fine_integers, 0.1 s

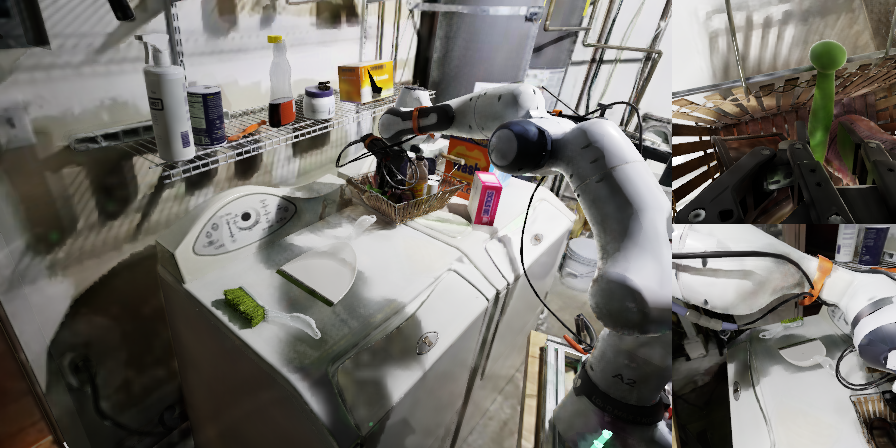R 632 -532 102, 21 -4 -98, 75 -63 18, 25. Camera 255 665 673, 36 -79 -50, -90 -43 4
63236,-53152,10154,27214,12800,2613,2467

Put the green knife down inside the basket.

63697,-52344,13149,27227,12792,2604,3218
